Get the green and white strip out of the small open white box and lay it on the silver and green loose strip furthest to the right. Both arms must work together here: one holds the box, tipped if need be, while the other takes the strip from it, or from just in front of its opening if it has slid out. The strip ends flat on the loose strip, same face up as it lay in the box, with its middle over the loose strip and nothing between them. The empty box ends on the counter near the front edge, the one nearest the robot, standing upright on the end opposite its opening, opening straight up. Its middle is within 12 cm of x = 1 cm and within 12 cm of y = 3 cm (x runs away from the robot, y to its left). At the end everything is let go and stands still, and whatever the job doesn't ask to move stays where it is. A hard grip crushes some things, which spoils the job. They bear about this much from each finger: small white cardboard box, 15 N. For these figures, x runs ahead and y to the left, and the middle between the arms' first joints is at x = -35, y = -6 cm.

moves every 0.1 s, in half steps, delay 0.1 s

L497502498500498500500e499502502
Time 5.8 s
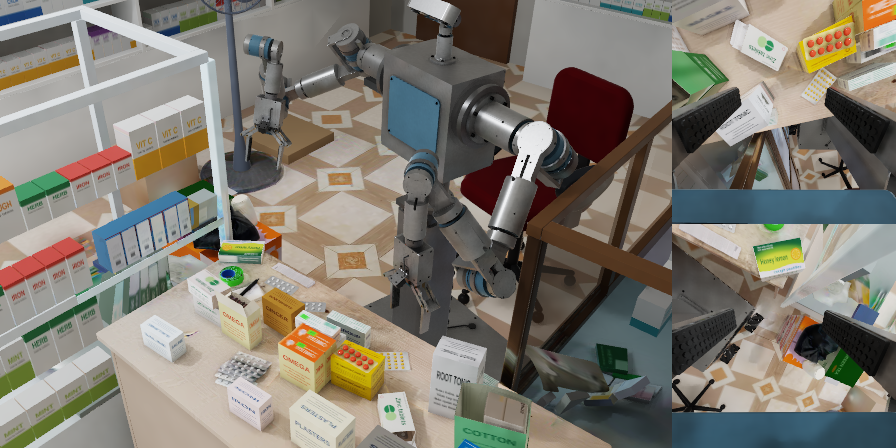C534 R444770727485597483405490530093e453745784 L543767549501600499443501582093e589737550

R503502502 L488508497499492502500e494506508
R503502502 L477514491499482504500e489512517
L467520485499472504500e483516522
L461528479499466504500e478518529
L458534474498462503500e476522535
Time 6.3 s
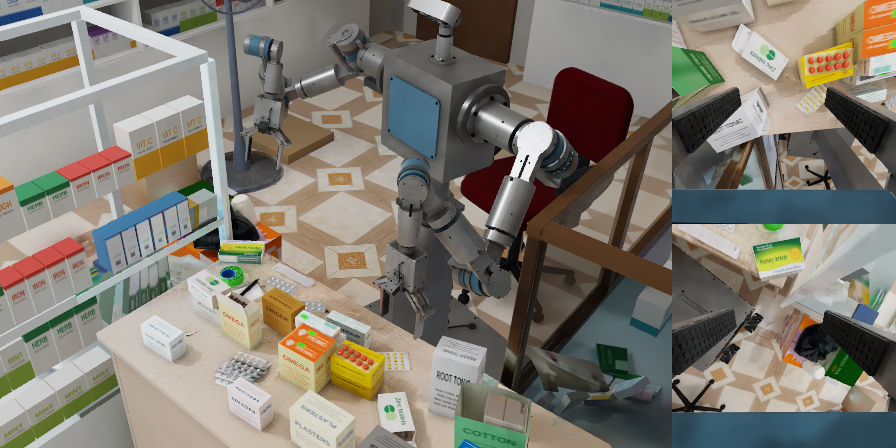C534 R444770727485597483405490530093e453745784 L537770546498600498430499571093e586739553

L461540469496456502500e473524540
L468544466494454501500e472526544
L476550464491454499500e472526549
L484554463491454496500e472524551
L495554465490456493500e472522551
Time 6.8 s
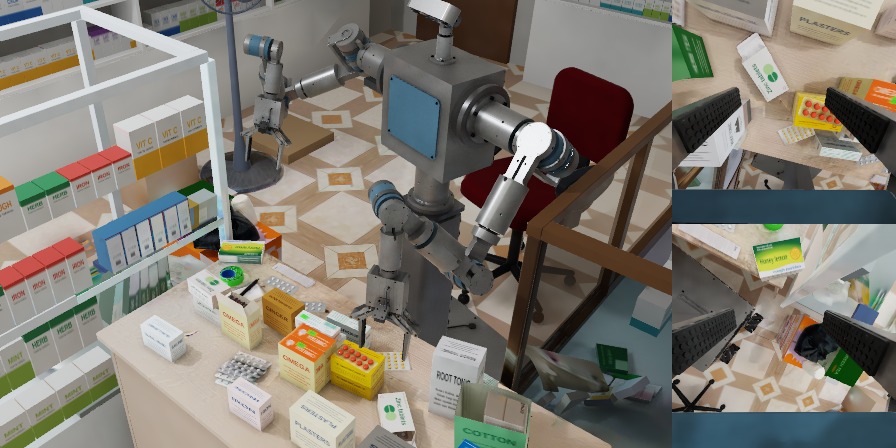C534 R444770727485597483405490530093e453745784 L528782535498600491406501535093e580746564

L504552469487460491500e475520551
L514550473486464488500e478518550
L519546479486470488500e479516549
L521538483486476488500e483514546
L521532487487480487500e485510540
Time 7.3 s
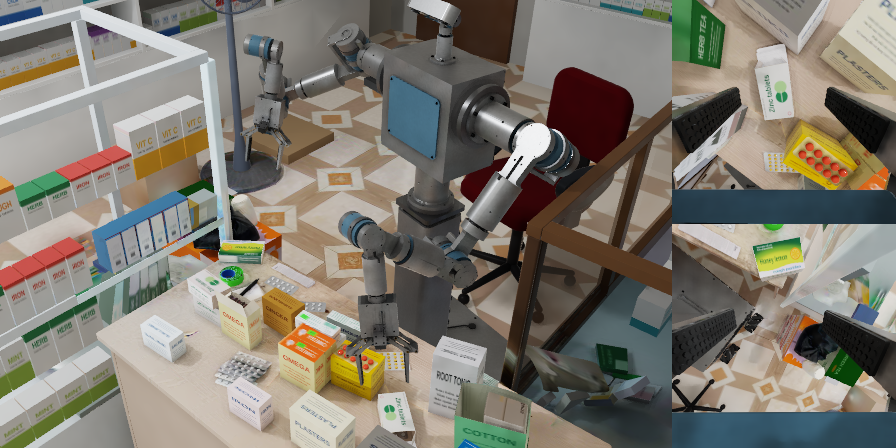C534 R444770727485597483405490530093e453745784 L530795526512597480401512500093e574750577

L519524494490484490500e487506533
L514516497493490493500e493506524
L509508501496494495500e495502514
L505502503e497502508
hold
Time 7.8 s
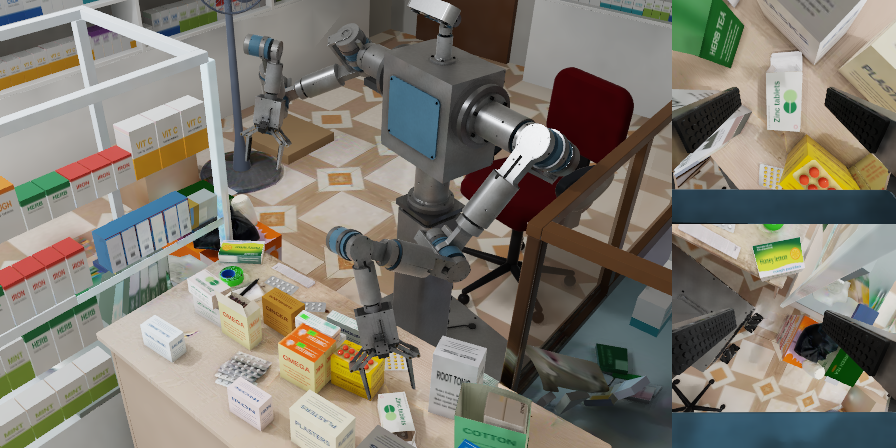C534 R444770727485597483405490530093e453745783 L534800524521594475403519487093e571752583

hold
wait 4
R506504487500506500500 L500504500
R514508473499514497500 L501508498
R527514446499526497496 L502514497
R536522423499538494495e491502424 L505518496
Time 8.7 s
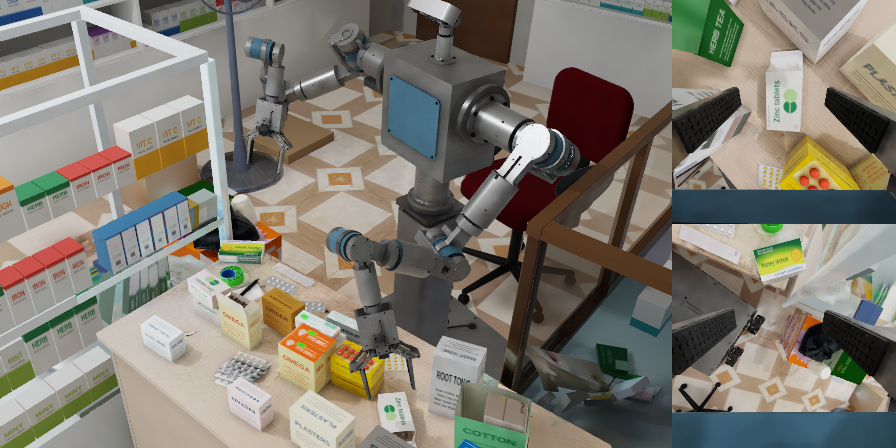C534 R445771724485597484407491535093e453746780 L534801525521594475403519487093e571752584

R541526412499542494492e497500418 L505520496499500502500e525512485
R542526410501542496495 L505520496e526514484
R543526408499542494493 L505522496
R545526409499542494495 L505522496499500502500
R545526409499542494492 L505522496501502503495
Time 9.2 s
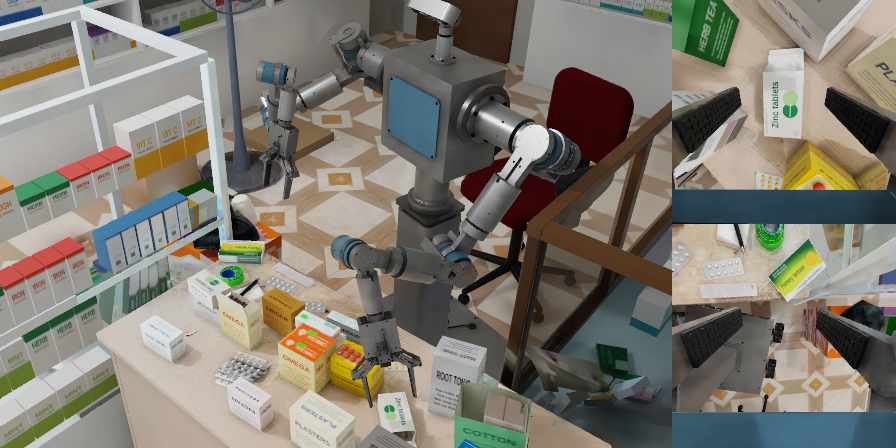C534 R457779699485598490432497574081e456749753 L535807524520594474402518487093e576755582

R543526408499544494495e534502419 L505522496501502503495
R539524418499540494494e532498432 L505520496499500502495
R535520427499532497500 L504518498e516506487
R524514451499522497500 L501510498e513502485
R515508471499512497500 L501506498
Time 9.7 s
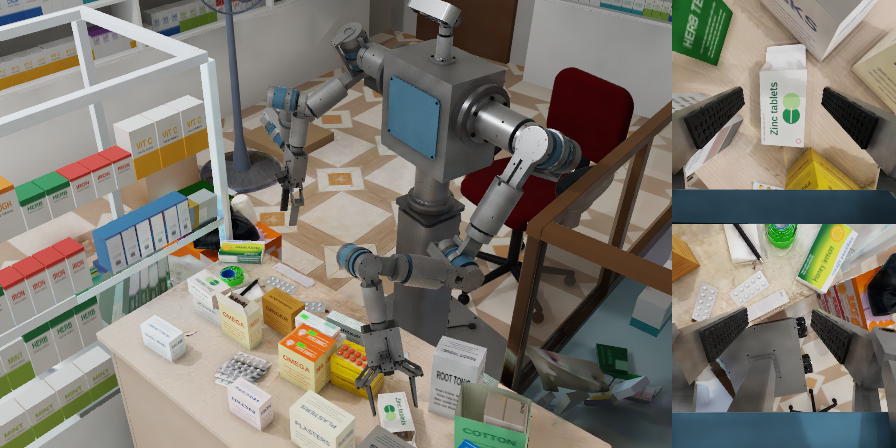C534 R467785678487599495464499593072e465750734 L536812523519595474402516488087e580758582

R506504487500506500500
R502500497
hold
hold
L503510495499500502500
L507522490497500505500
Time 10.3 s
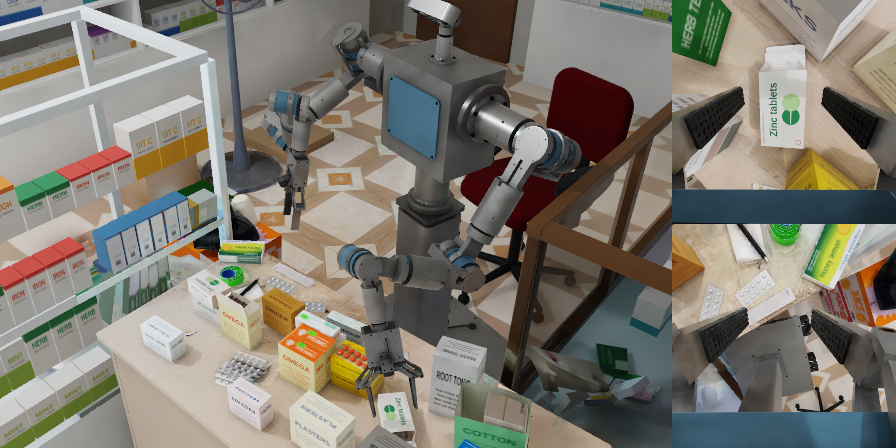C534 R468786675487599496468500595072e467750731 L536813522518595474402516488087e581758581

L508530488495500507495
L509536487495500507495
L508532488497500505495
L508526491499500502495
L506518495500500500495
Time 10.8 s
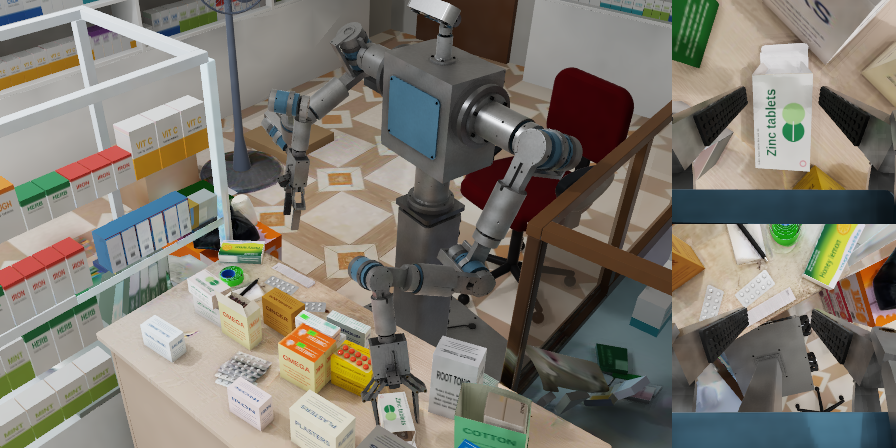C534 R468786675487599496468500595072e467750731 L538820519513595471401510488081e587763583

L502510497500500500495
L498506499500500500495
L498502499500500500495
L500500500500500500495
L500500500500500500495
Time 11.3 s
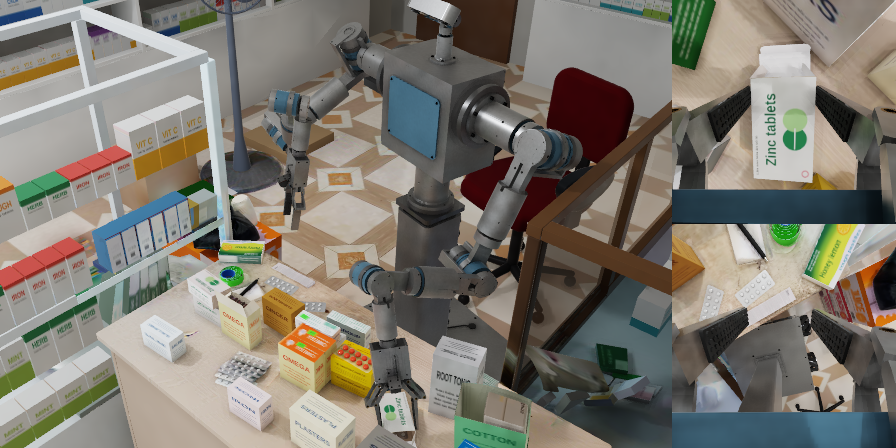C534 R468786675487599496468500595072e467750731 L539822518513595470401510488072e588763583

L500500500500500500495
hold
hold
hold
L500500500500500500508
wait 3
L502490501
L502482504
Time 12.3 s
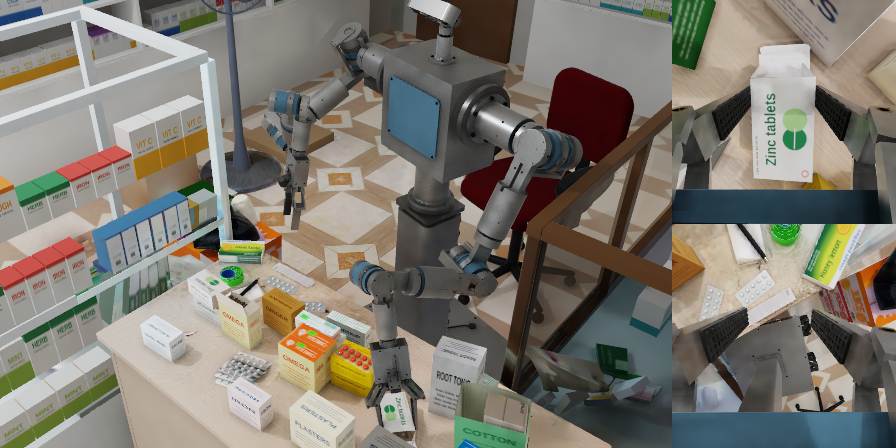C534 R468786675487599496468500595072e467750731 L539822519514595470401510488069e588763583

L506466509
L508450510
L503432509
L500420507
L494410505500502500500
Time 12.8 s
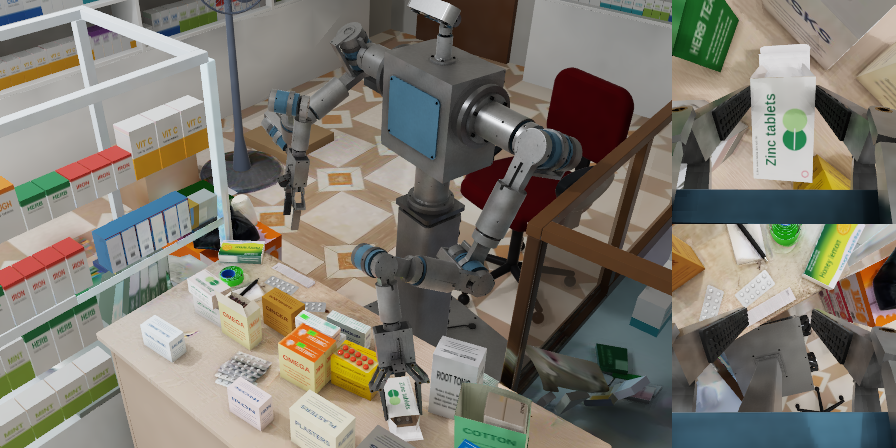C534 R468786675487599496468500595072e467750731 L540809521514595471401511487069e585761581

L487406505500504500500
L474420509499514502500
L465434515499522502500
L475458512500516500500
L484474506500508500500
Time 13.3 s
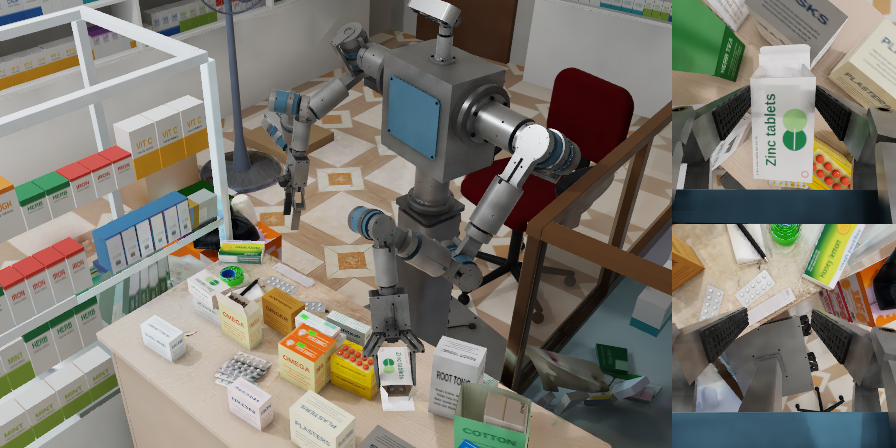C534 R468786675487599496468500595072e467750731 L535789523510594469401510498069e578754577

L492488502
L497498501
hold
hold
L490500510500510500500
L484498520500518500500
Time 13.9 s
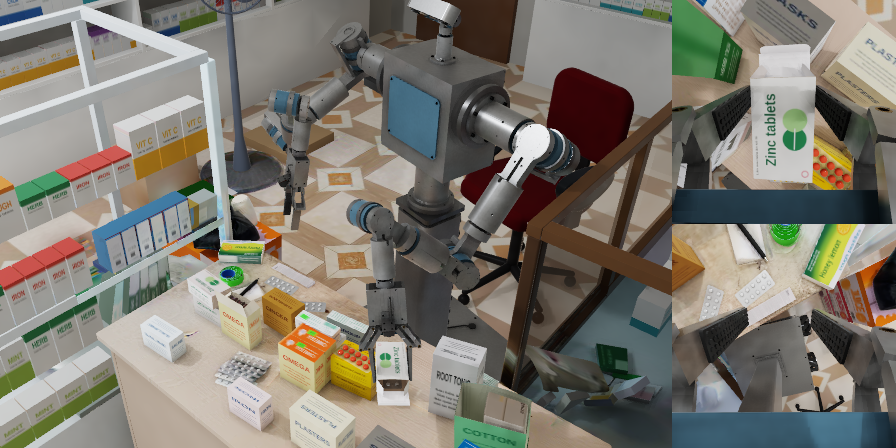C534 R468786675487599496468500595072e467750731 L533786524509594468401510502069e576753577

L469500539500532500500
L455500556500546500500
L449500564500552500500
L445500567500554500500
L445500567502556501500
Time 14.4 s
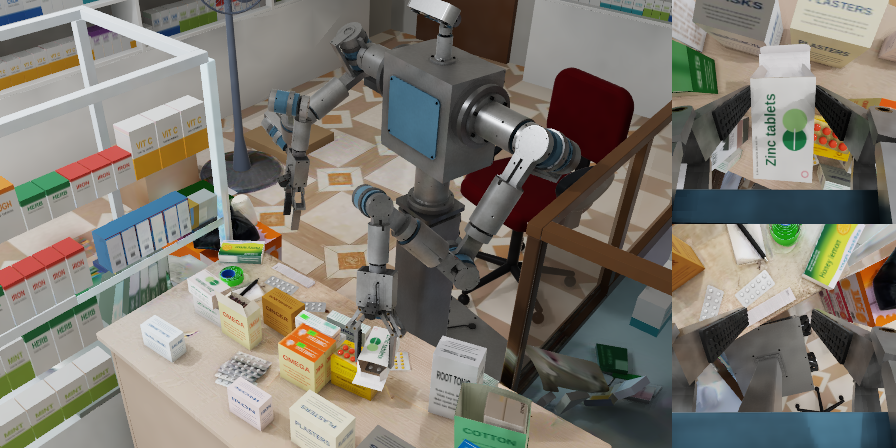C534 R468786675487599496468500595072e467750731 L524786535499594467407511535069e577755579

L447500568503556499500
L448502569500554500500
L450500570500554500500
L464500575500554500500
L478500579500554500500e512506493
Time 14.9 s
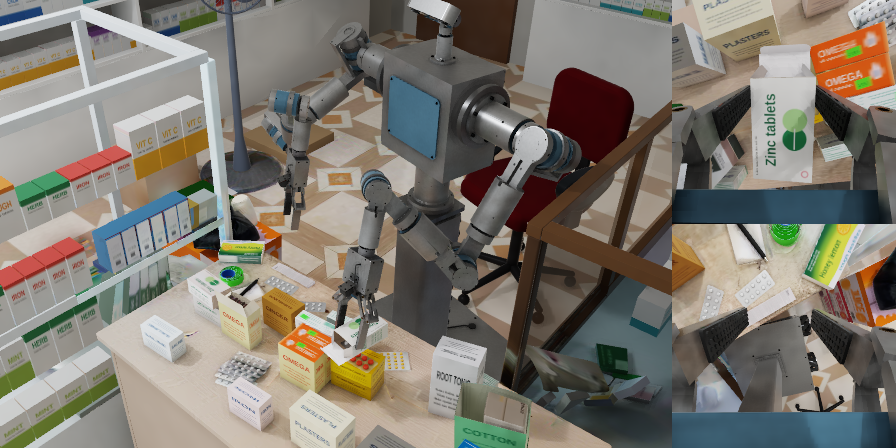C534 R468786675487599496468500595072e467750731 L508786556481595474443511581069e577757581

L488502586500556500500e513508495
L492500586500556500500
L494502588500554500500
L495502589500554500500
L502506589501554498500
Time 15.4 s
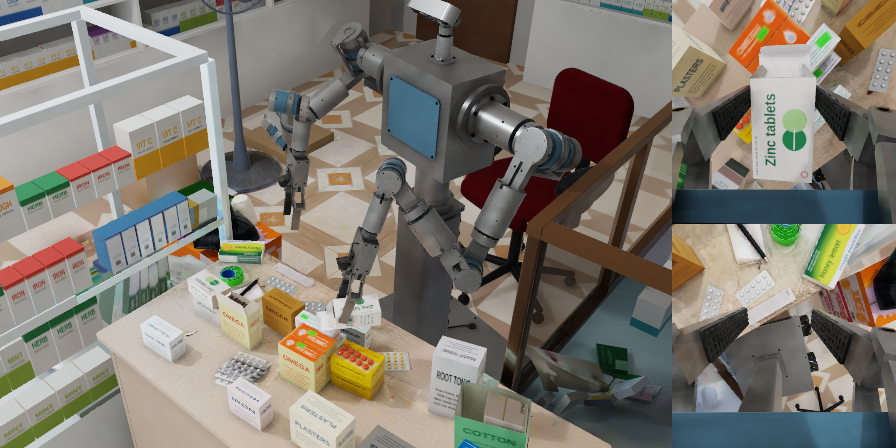C534 R468786675487599496468500595072e467750731 L504786580470595487493511599069e580759581

L508510588501554498500
L524522589499554497500
L537534591499554494500
L544548585497550493500
L547556580496546492500e530548637
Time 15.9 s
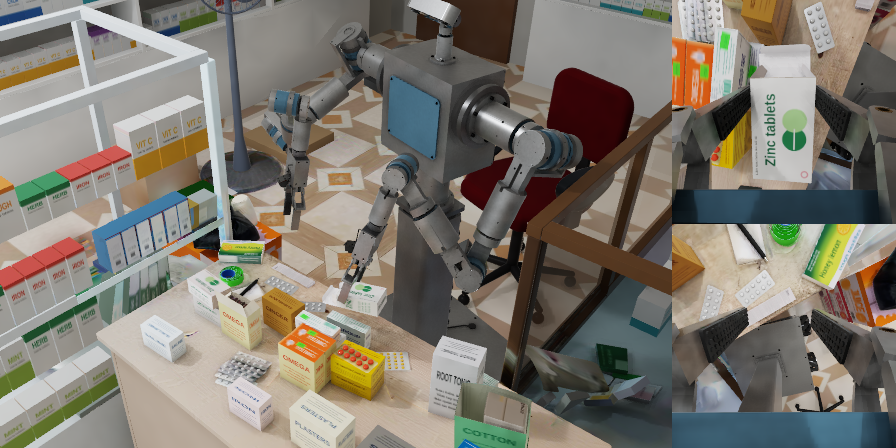C534 R468786675487599496468500595072e467750731 L510792604472596502546511588069e583764589

L544580556493530486500e539530553
L537598530487518479500e538516487
R508506491499506497500 L528586512485514480500
R516512480499512494500 L517570500485506480500
R533526459498524489500 L508544498488502485500
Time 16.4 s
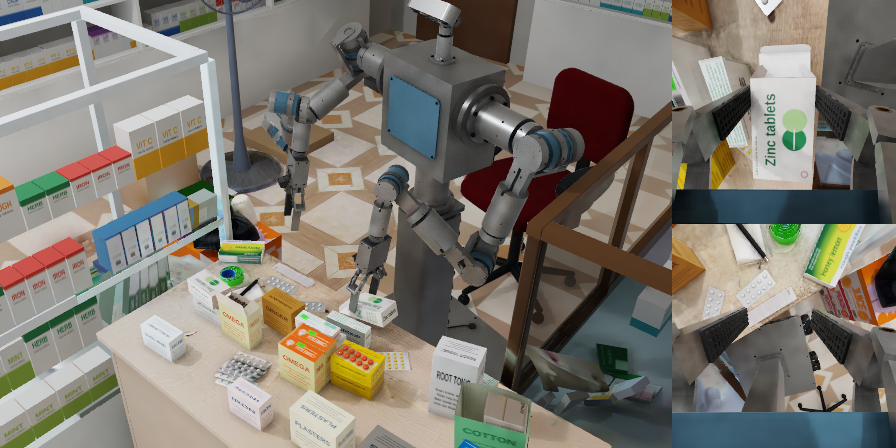C534 R469786674488599496471500596072e469751730 L520813614488599498567510574069e589770603

R545536441497536483500 L504520498490500490500
R552540434496540481494 L501506498493500493500
R554542431496540481494 L500498500495500494500e480490494
R556542429496540481494 L500496500495500494500e478488493
R556542429496540481500 L500498500495500494500
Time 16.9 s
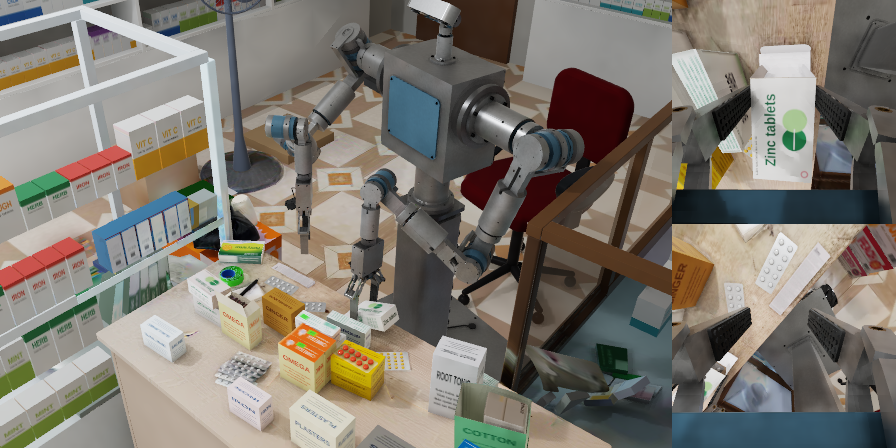C534 R481797658502600494507505600065e481754723 L520817613497599490567510573069e585769603

R556542432496540481500 L500496500495500494500
R556540432496542481500 L500496500495500494500
R554542431496542481495 L500496500495500494500
R554542431494540481495e530504491 L499496502496500495500
R549536439495536482495e519504496 L499496502496500495500
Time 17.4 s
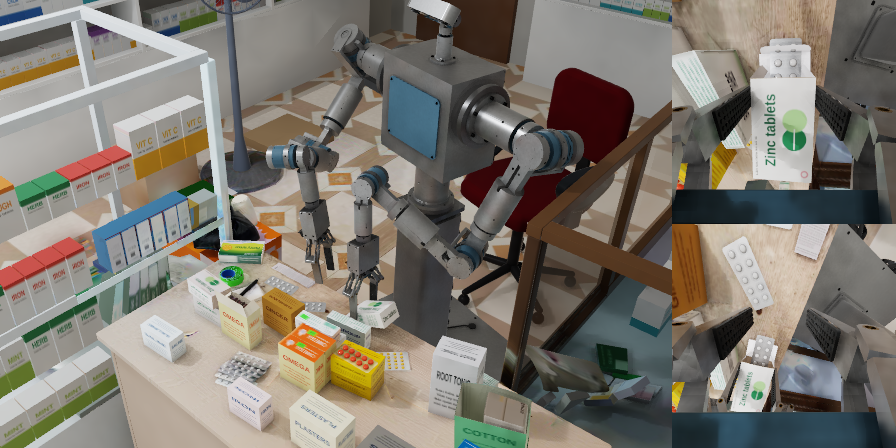C534 R496808638516598486548504588060e494756717 L521817613503599485568509573069e580766604

R542532446498530484500 L500496500495500494500e480486494
R530522463497520491500 L500498500496500495500e482488490
R517512478497512493500 L498498499498500496500
R507506490499506497500e489498502
Re483498503
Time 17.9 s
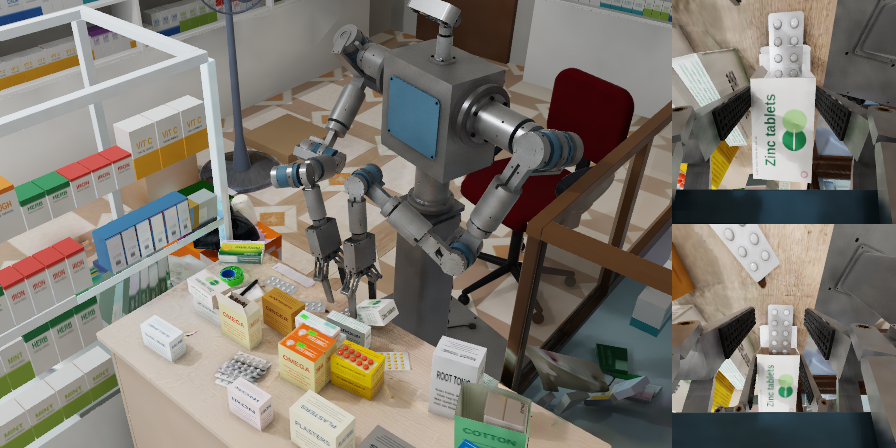C534 R504815628523595480565500576057e500757716 L520816613507598482568509572069e576764604

hold
hold
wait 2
L504500498501500503500
L509502494
L511504491504500505500
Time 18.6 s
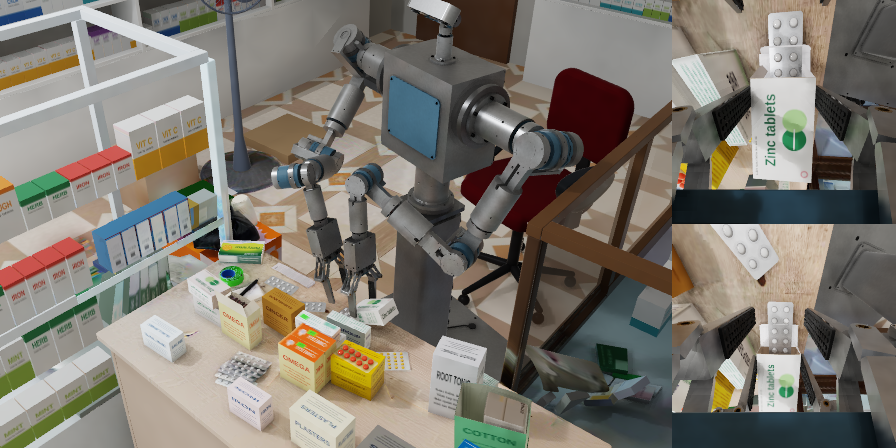C534 R504815628523595480566500576057e498757717 L521816613506598482568509572069e577764603

L512504489506500509500
L508504491504500508500
L505504496504500505500
hold
hold
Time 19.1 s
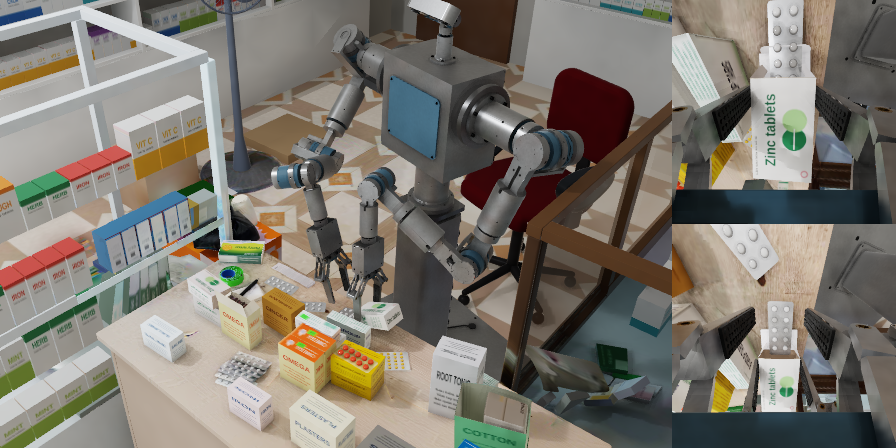C534 R504815628523595480565500576057e498757716 L523817612501599486568510573069e583767600

hold
hold
R509506494
R515514488503500502500
R522530481507498505500
R528538473505498506500e502484479
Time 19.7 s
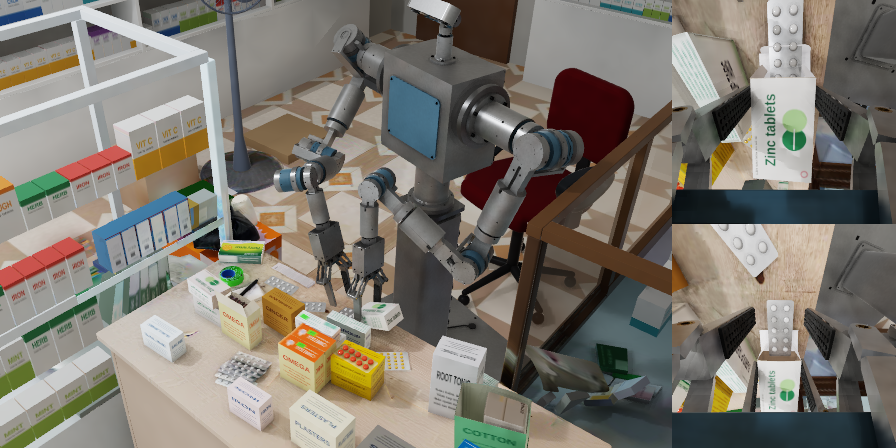C534 R506818626522596481566500576057e499756715 L523817612500599486568510573069e583767600

R522536481e494492491
R512530489
R506520495
R501512498
R501506498
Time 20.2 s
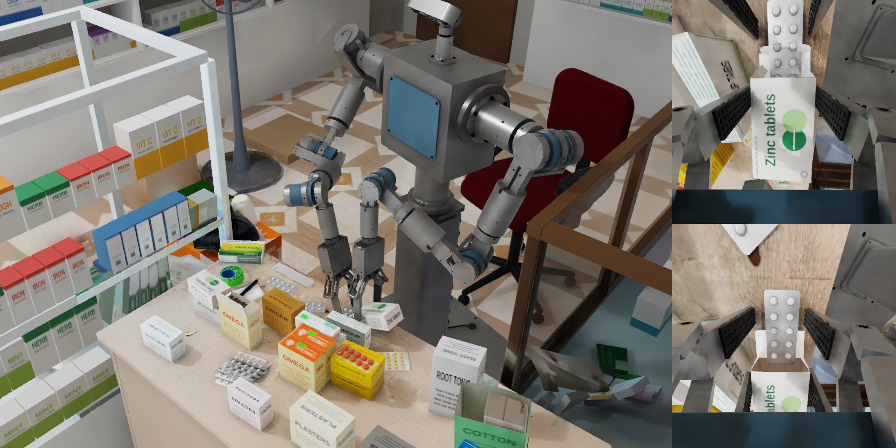C534 R510825622520597483565500576057e499754713 L523817612500599486568510573069e583767600

Re489498502
Re489498502
hold
hold
hold
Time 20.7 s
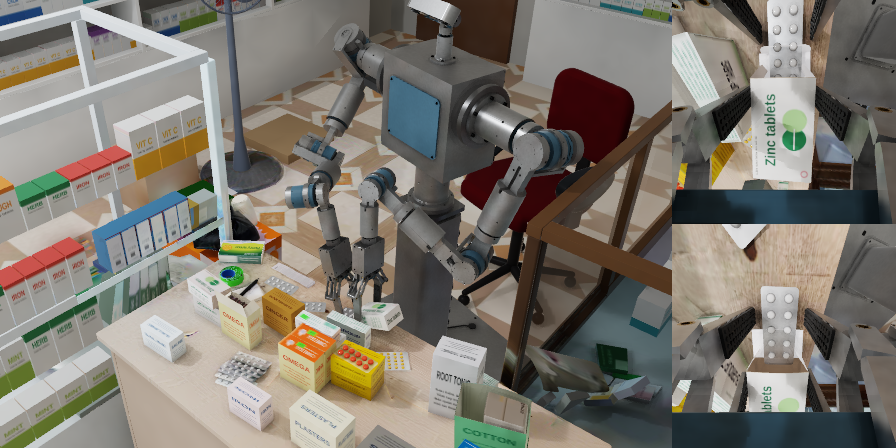C534 R511826622520597483565500576057e498754713 L523817612500599486568510573069e583767600

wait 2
R500502500
R500504500
R500504500
R500504500
R500506500e482498502
R500506500e478498504
R497504501
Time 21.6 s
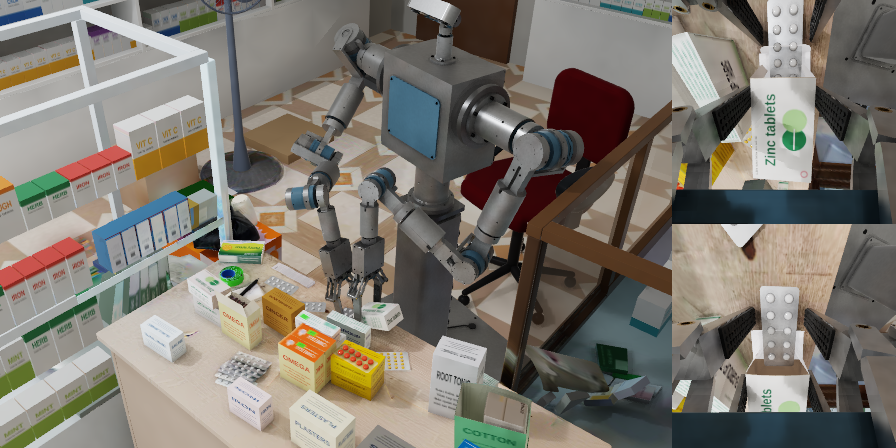C534 R511827622520596483565500576057e497754713 L523817612500599486568510573069e583767600

R500500500
hold
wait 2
R500500500500500500495
R500498500500500500495
R500498500500500500492
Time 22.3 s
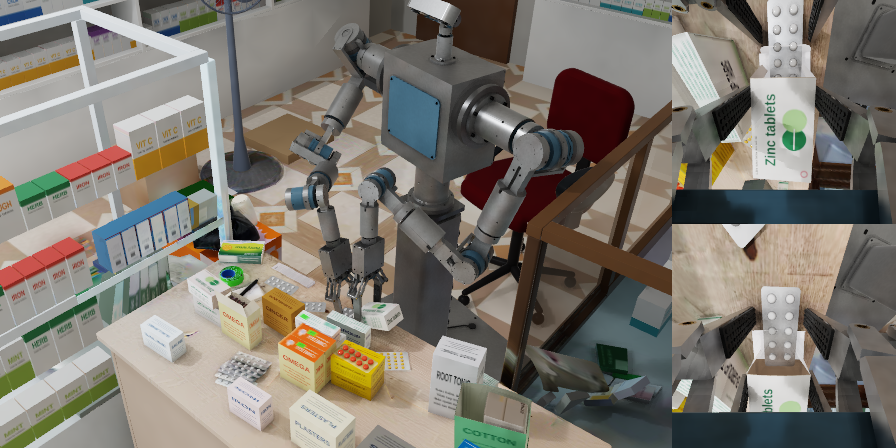C534 R511827622520596483565500576055e496754713 L523817612500599486568510573069e583767600

R500500500500500500492
R500500500500500500492
R500500500500500500492
R500500500500500500492
R502500501500500500492
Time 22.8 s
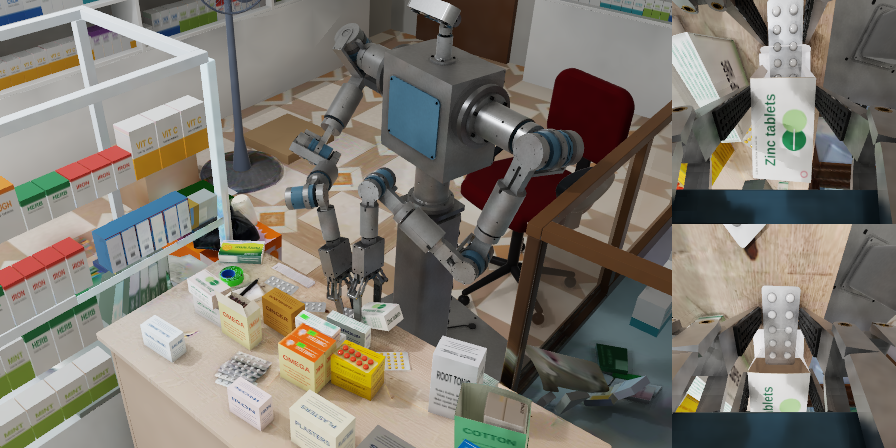C534 R511826622520596483565500576044e496753713 L523817612500599486568510573069e583767600

R499500502500500500495
R500500500500500500492
R500498500500500500492
R499500502500500500495
R500500500500500500506
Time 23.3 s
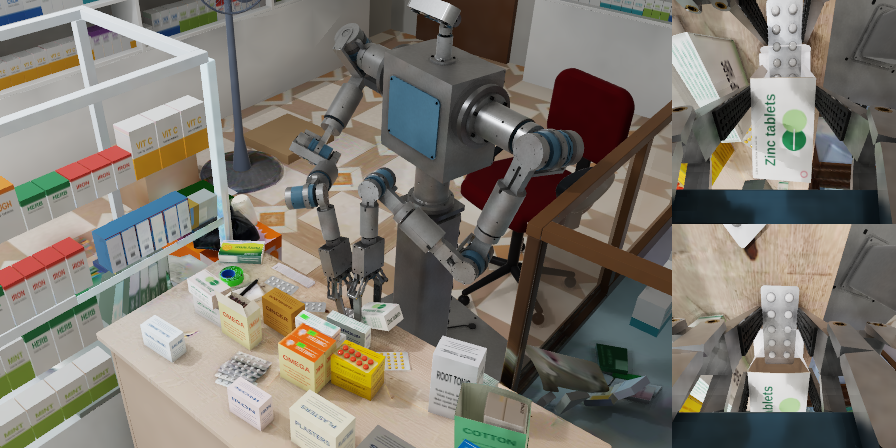C534 R511826622520596483565500576040e495753713 L523817612500599486568510573069e583767600

hold
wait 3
R495496504
R490490508
R479480517
R470472526
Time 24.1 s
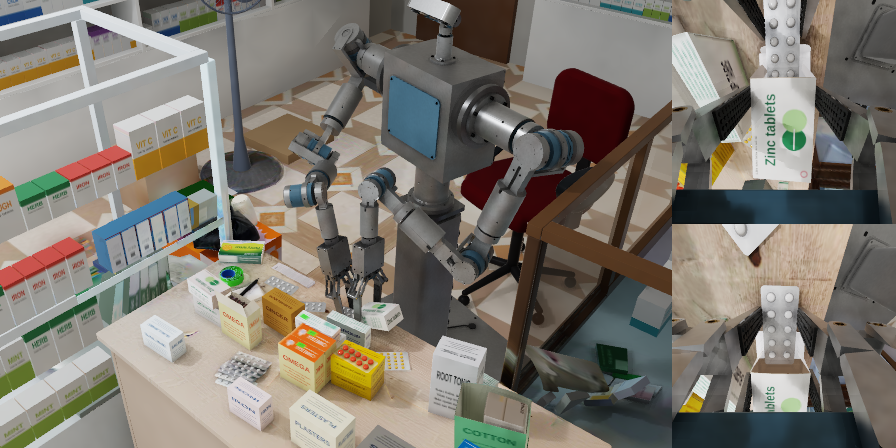C534 R509825623520596482565501576040e494754714 L523817612500599486568510573069e583767600

R451464537
R434460544e444498529
R422470551504498505500e440492527 L495500504505502503500
R416482556508494510500 L492502509507504507500
R415492558511494512500 L486504517513504513500
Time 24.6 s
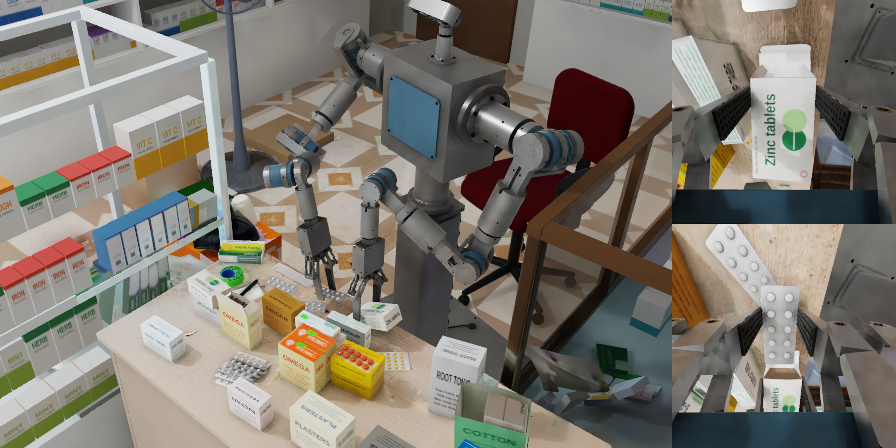C534 R493816634518597485564501577040e483754721 L522817612498599488568510573069e585768600

R415498558512492515500 L479506524518506520500
R412498558512492515500 L478508526521508522500
R412500558512492515500 L479508527523508523500
R417502555510492514500e479500520 L480508525521506519500
R421504552508494513500e486504520 L483508522518506517500e550516508
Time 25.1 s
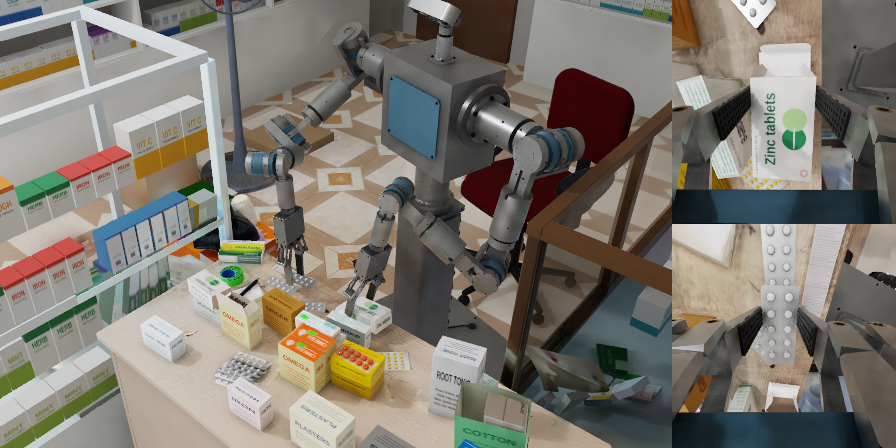C534 R472816648506600495558500581040e473751725 L517818618481598505571510570069e596772596

R444518539506498509500 L488504514513504513500e537512513
R463528526 L494504508508502506500
R480522515 L497502505
R490514508
R496506502
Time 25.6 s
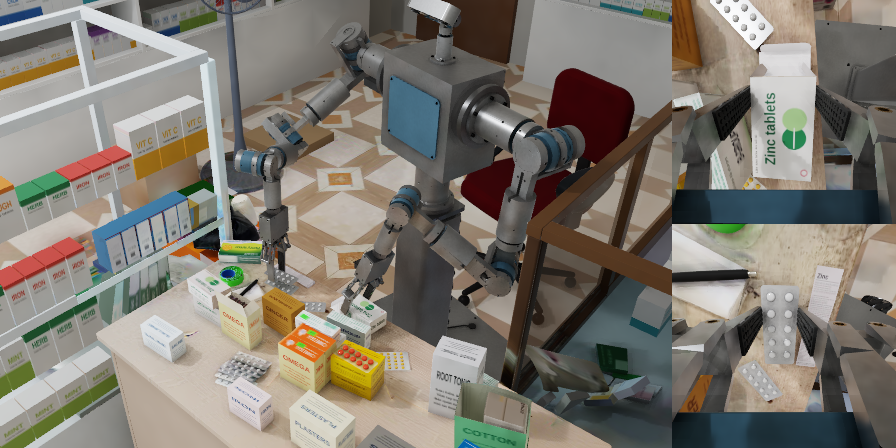C534 R458820658500600500556500583040e470752731 L514819622472595516573510568069e604774597

Re508504496
Re509504494
hold
hold
hold
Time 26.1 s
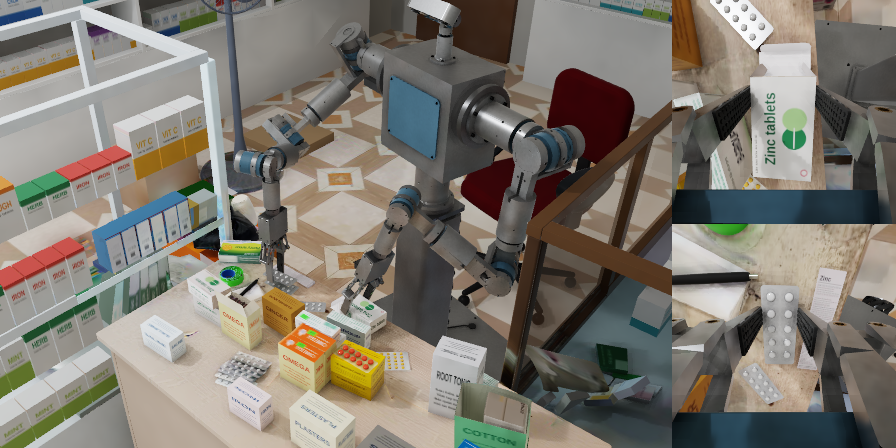C534 R457821658499600499556501583040e471753731 L514819622472595516573510568069e604774597

R502508501 L500506500
R502516501 L502512501499498502500
R500518500 L502514501
R500518500 L502514501
R502512501 L500510500
R502508501501498498500 L501506498
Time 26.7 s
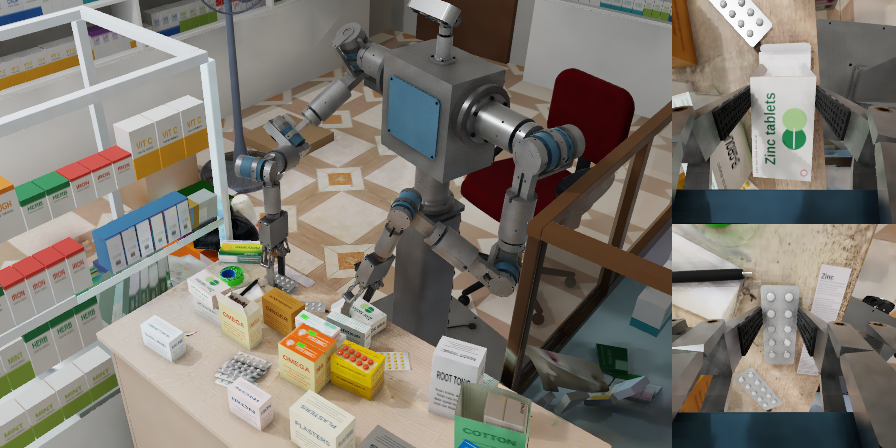C534 R458825659500600500556500583040e472754732 L514822622471594516572511569069e606775598

R500504500500498500514e512504493 L500502500500500500514
R498500499500500500511e511504495 L500500500500500500512e499502512
R501500498500500500507 L500500500500500500508e499502512
hold
hold
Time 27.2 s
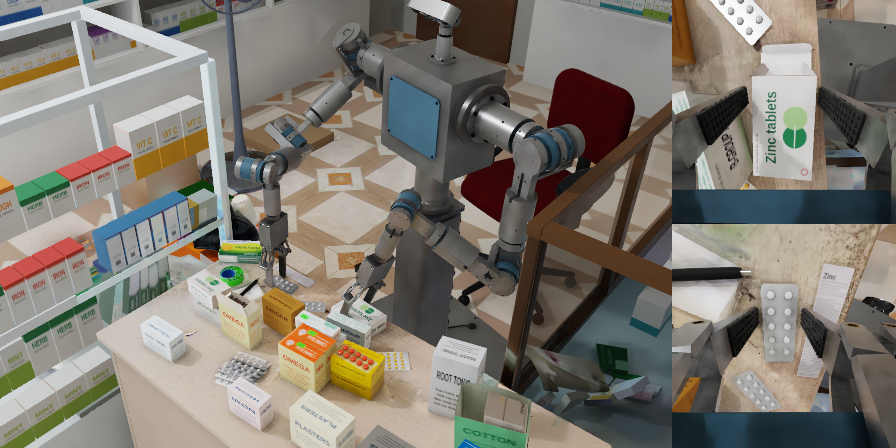C534 R458826659500600500555500583050e473755731 L514822622471594516572511569080e606775599

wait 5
R500490500 L501502498495498494500
R500480500 L502502497491498489500
R499460502 L503500495483500479500
R498442503 L507502493474498468500
R488432514 L505500493470498465500
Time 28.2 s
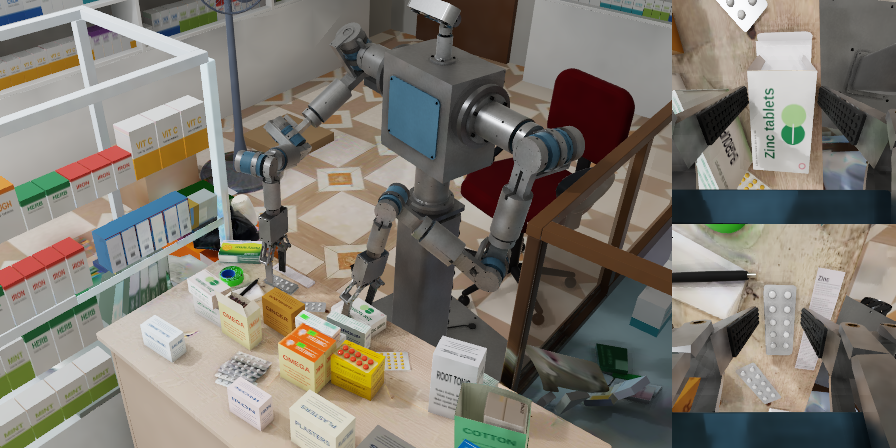C534 R458819659500600500555500584050e472753730 L515824621484599505572508569080e595772601

R479426524 L503500492469498464500
R475432529e488486497 L503498492469498464500
R475438529e491488496 L505498493470498463500e404436531
R484460520 L503498495474498468500e412432522
R489476512 L502496494476500471500
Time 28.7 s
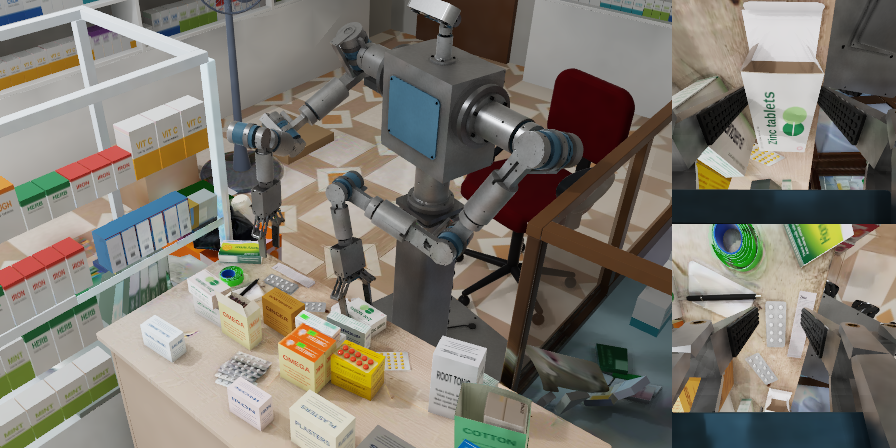C534 R453802664500600500555501583050e468750730 L518825618519595476572502569080e569758610

R495488507 L501498496485500480500
L497496493491500489500
L498498499495500497500
Re509504494
Re509504494
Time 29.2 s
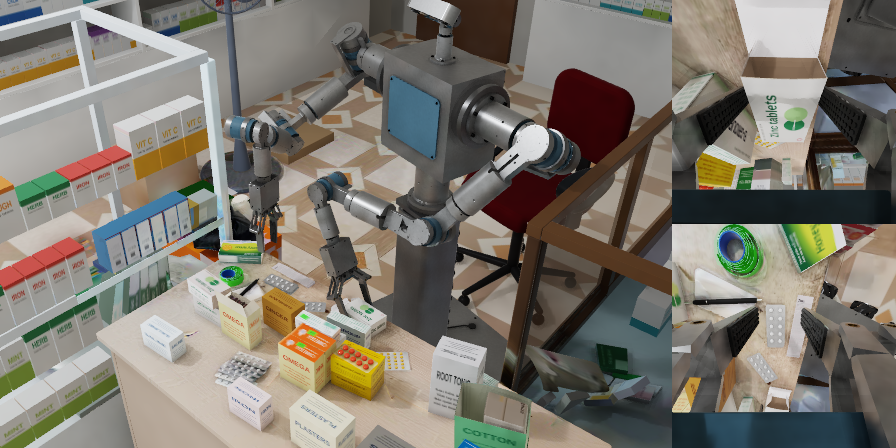C534 R451799666500600500555501583050e467749730 L518824618531589467572500569080e555745607

hold
hold
hold
hold
L500500500
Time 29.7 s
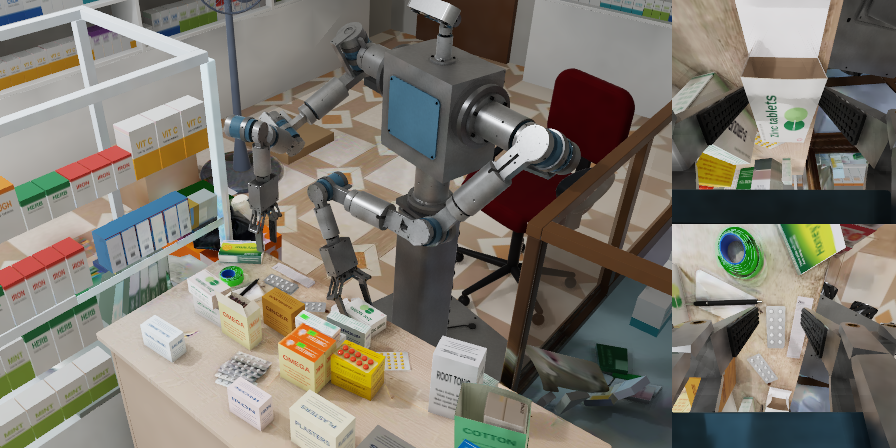C534 R451799666499600500555501583050e467749730 L518824618531589467572500569080e555745607

L500498500
L502498501500500500495
L502498501500500500495
L500498500500500500495
L500500500500500500495
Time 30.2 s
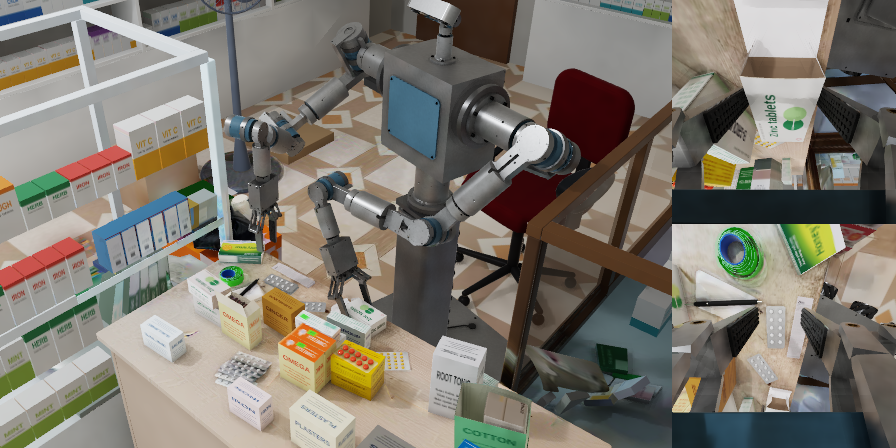C534 R451799666499600500555501583050e467749730 L518824618531589467572500569076e555745607

L500500500500500500495
L500500500500500500495
L500500500500500500495
L500500500500500500495
hold
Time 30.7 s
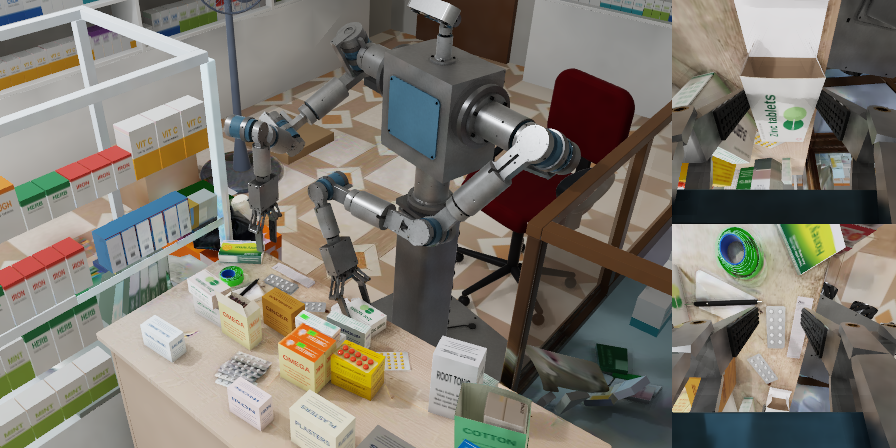C534 R451799666499600500555501583050e467749730 L518824618531589467572500569068e555745607

hold
hold
L500500500500500500508
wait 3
L501490503505502503500
L499482504507506507500
L502476511517516511500e539542478
L504470519525526517500e554552471
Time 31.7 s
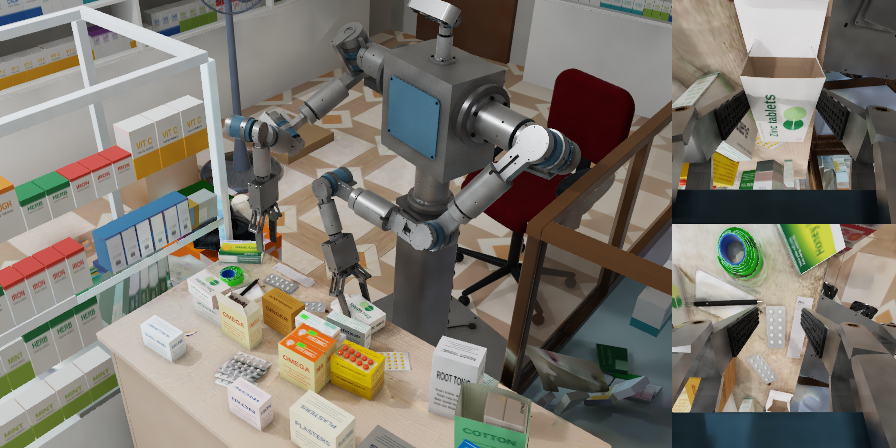C534 R451799666499600500555501583050e467749730 L518821619526592470575500566068e558747604

L504472522528530519500
L506474523531532519500
L505474521532534517500
L505478518531536514500e549530471
L503482514530536509500e543524479
